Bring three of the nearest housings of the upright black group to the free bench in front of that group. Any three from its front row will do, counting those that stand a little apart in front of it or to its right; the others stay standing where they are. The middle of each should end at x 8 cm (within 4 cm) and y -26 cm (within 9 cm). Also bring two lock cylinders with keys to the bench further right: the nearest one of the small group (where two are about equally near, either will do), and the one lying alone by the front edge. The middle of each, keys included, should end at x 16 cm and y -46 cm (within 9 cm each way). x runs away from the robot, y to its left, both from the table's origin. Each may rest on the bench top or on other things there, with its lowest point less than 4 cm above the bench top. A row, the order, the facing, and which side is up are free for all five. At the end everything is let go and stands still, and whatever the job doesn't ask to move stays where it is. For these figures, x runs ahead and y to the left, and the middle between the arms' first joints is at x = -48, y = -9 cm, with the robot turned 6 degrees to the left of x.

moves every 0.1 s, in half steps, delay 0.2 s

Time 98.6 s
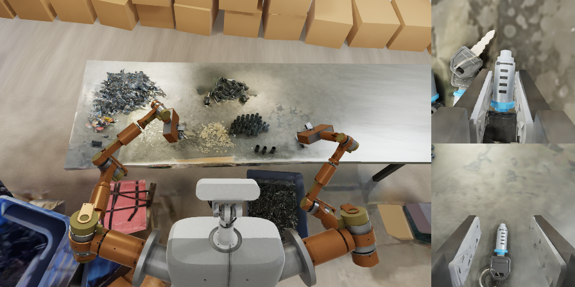C561 R623804440470576558590501545032e617799336 L458813431529596500502499400012e385761368

L502470501
L499468502
L499476502
L500478500
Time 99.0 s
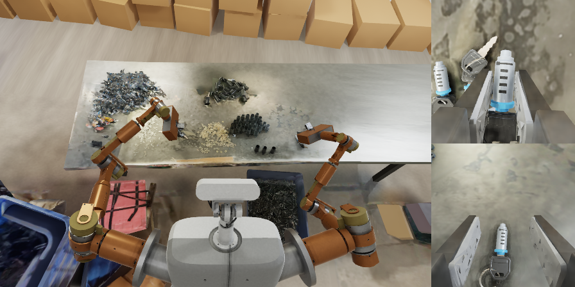C561 R623804440470576558590501545032e617799336 L458807432529596500503499400012e385758369

L500474500
L499470502
L502478501
L502476501
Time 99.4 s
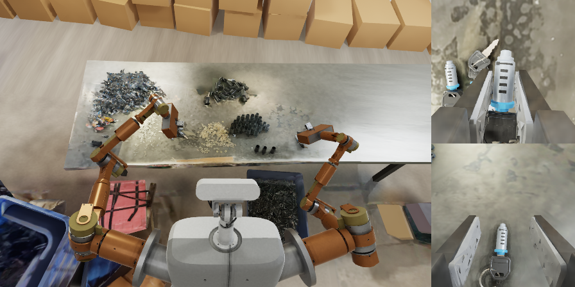C561 R623804440470576558590501545032e617799336 L458802432529596500503499400012e385756370

L500474500
L499470502
L500476500
L500488500
